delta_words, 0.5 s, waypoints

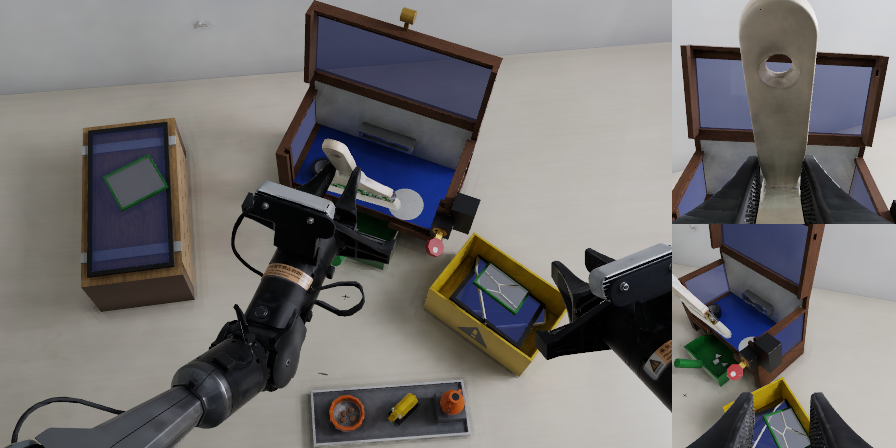R 234 676 289, -32 48 82, 93 1 36, 30. L 6 711 412, 36 10 93, 93 -3 -36, 23. Camera 950, 0 89 45, 100 0 0

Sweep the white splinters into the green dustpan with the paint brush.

R left 1 tipaway 0 open 1 L left 61 down 6 near 8 tipnear 20 ccw 4 tipright 10 close 23
